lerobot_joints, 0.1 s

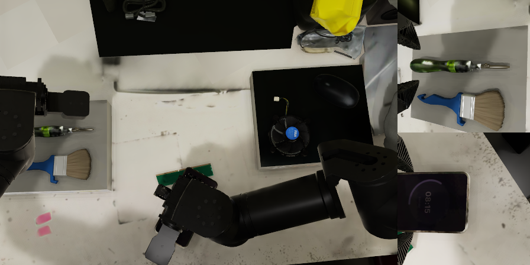R joints -46 -8 104 -87 34 39 66, 256 59 24, 0 0 -100, 62 78 0, 86. L joints -54 48 -75 -84 -36 31 -79, 489 371 152, 5 30 -95, -99 17 0, 50. Camera 214 40 1117, 19 -4 -98, -20 -98 0
{"right_j1.pos": -46.2, "right_j2.pos": -8.2, "right_j3.pos": 104.0, "right_j4.pos": -86.6, "right_j5.pos": 34.2, "right_j6.pos": 38.8, "right_j7.pos": 65.7, "right_grip.pos": 91, "left_j1.pos": -53.5, "left_j2.pos": 47.6, "left_j3.pos": -74.6, "left_j4.pos": -84.1, "left_j5.pos": -36.1, "left_j6.pos": 31.0, "left_j7.pos": -78.7, "left_grip.pos": 52}

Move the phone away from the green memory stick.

{"right_j1.pos": -45.0, "right_j2.pos": -9.2, "right_j3.pos": 103.3, "right_j4.pos": -88.5, "right_j5.pos": 34.6, "right_j6.pos": 43.0, "right_j7.pos": 65.6, "right_grip.pos": 47, "left_j1.pos": -53.5, "left_j2.pos": 47.6, "left_j3.pos": -74.6, "left_j4.pos": -84.1, "left_j5.pos": -36.2, "left_j6.pos": 31.0, "left_j7.pos": -78.7, "left_grip.pos": 53}
